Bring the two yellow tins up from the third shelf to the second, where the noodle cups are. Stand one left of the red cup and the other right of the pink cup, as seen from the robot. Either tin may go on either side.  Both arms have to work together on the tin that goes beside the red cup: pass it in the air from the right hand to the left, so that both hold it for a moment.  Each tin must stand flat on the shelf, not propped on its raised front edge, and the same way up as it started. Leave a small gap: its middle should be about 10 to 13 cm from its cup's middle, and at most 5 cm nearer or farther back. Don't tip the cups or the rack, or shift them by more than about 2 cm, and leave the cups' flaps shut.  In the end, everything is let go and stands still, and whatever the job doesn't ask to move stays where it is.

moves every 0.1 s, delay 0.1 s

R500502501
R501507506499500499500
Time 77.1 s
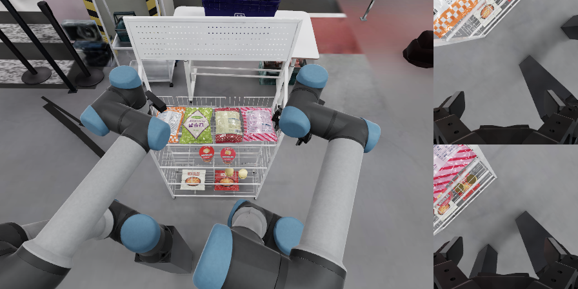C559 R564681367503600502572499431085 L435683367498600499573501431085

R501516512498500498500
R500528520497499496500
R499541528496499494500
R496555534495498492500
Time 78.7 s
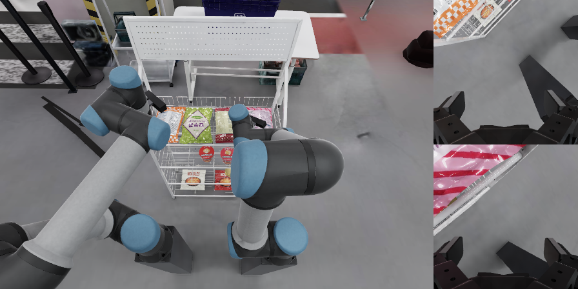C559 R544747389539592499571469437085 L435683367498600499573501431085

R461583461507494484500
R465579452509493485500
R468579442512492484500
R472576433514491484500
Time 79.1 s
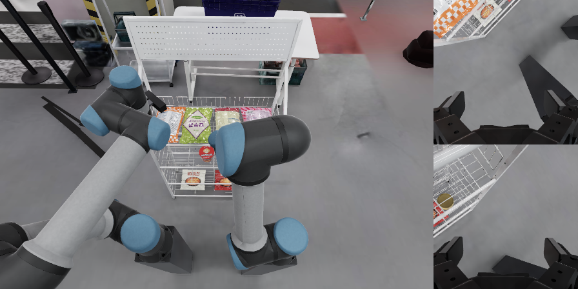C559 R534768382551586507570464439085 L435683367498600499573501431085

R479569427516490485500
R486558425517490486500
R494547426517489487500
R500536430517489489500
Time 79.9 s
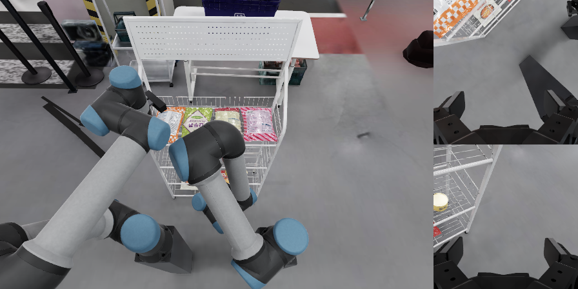C559 R528793350564568537572465440085 L435683367498600499573501431085

R510503468509494496500
R509501477507495497500
R506500485504497498500
R505500490502498499500
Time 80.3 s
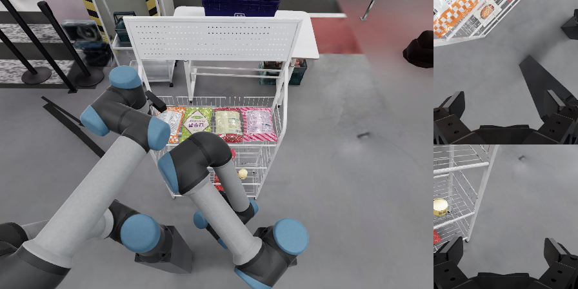C559 R530794343563562547574468441085 L435683367498600499573501431085

R503500494
R503500496
R502500497
R502500497
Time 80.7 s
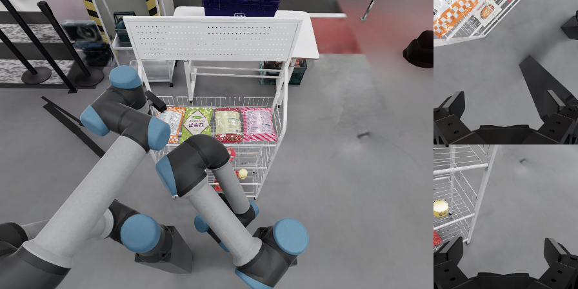C559 R530794341563561548575469441085 L435683367498600499573501431085

R502500497
R502500497
R502500498
R502500498
R502500498
R502500498
R502500498
R501500498
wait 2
R499503502
R494511508500500501500
R486524519499499503500
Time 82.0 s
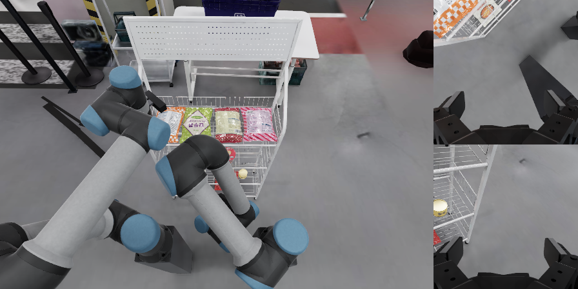C559 R530794341563561548575469442085 L435683367498600499573501431085

R477540532499499505500
R469556546499498507500
R463572559499498509500
R459585570500496511500
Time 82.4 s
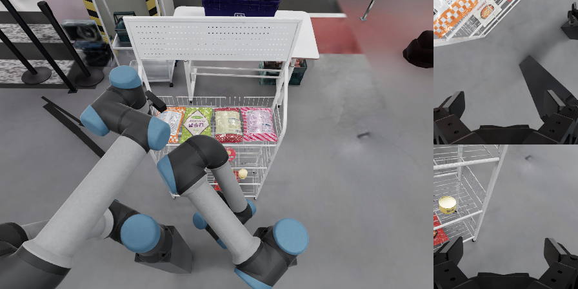C559 R525802347560563549577471443085 L435683367498600499573501431085

R458595580501495512500
R468575564501496509500
R471579569502495510500
R474583574503494509500
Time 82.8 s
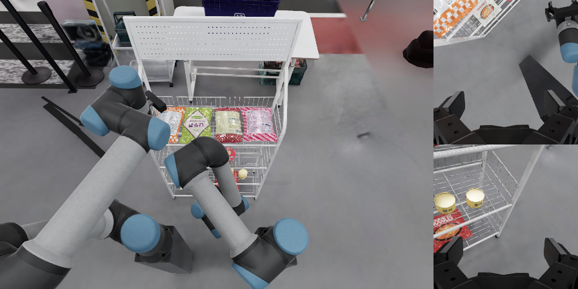C559 R516822364553568551581478445085 L435683367498600499573501431085

R476591582505492510500
R480596588507490510500
R487574568506492507500
R493571567508491506500
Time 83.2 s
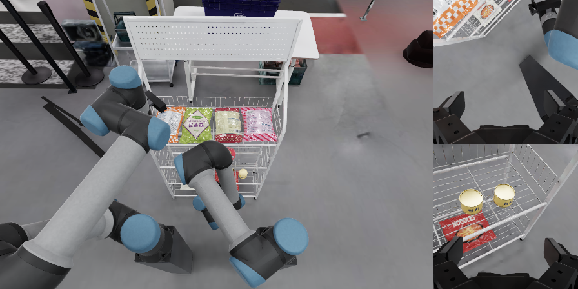C559 R510843383544570556585486450085 L435683367498600499573501431085

R499568564509491505500
R504568564511490504500
R508566562512490503500
R512560556512490502500
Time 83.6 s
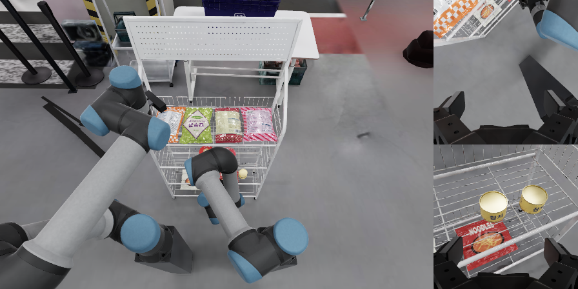C559 R508860398536568564590494456085 L435683367498600499573501431085

R515551547512491501500
R516541538511492500500
R515531529509494499500
R512522520507496499500
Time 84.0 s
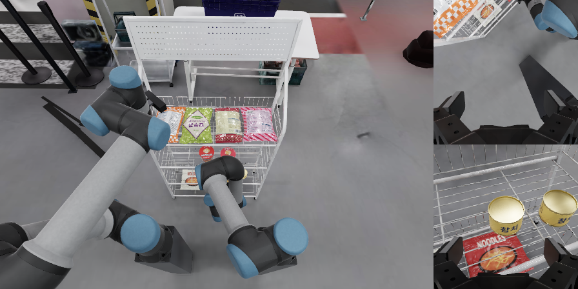C559 R511873410530561573593499463085 L435683367498600499573501431085

R509514512505497499500
R506508507503498500500
R503504504
R502502502
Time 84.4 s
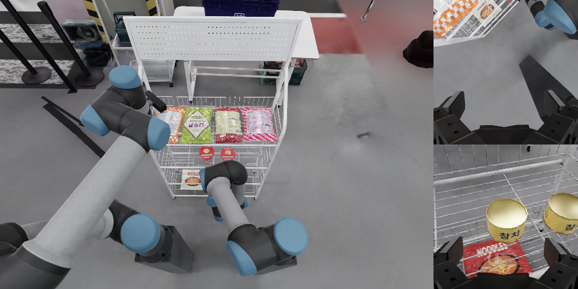C559 R513877414528558577594500466085 L435683367498600499573501431085

R502501502
R502500501
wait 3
R503504505
R505507509
R506510513
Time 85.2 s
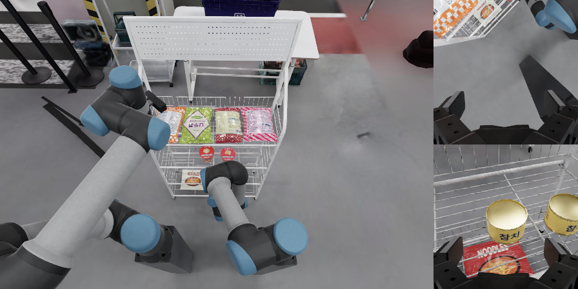C559 R514877414528557577594500466085 L435683367498600499573501431085

R507513516
R507514517500501500500
R508515518
R508515519
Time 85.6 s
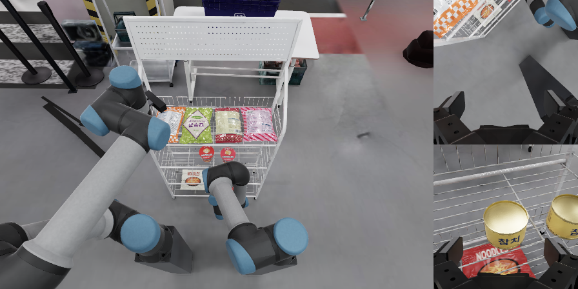C559 R515880418528557577594500466085 L435683367498600499573501431085

R508515519
R508515519
R508514518
R507513517
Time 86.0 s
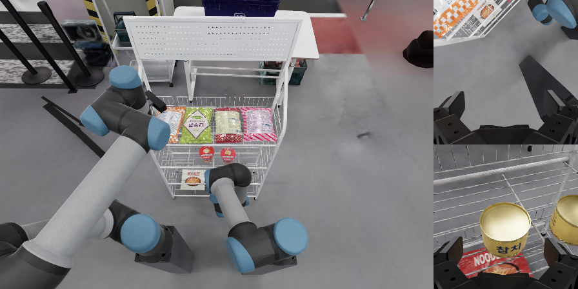C559 R517884422528557577594500465085 L435683367498600499573501431085

R506512516
R506511514
R505511513
R504508509
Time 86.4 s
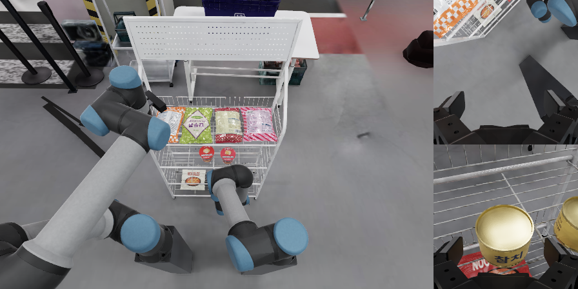C559 R519886426528557577594500465085 L435683367498600499573501431085

R503506506
R502503504499501500460
R501502502499501500460
R500501501500501500460
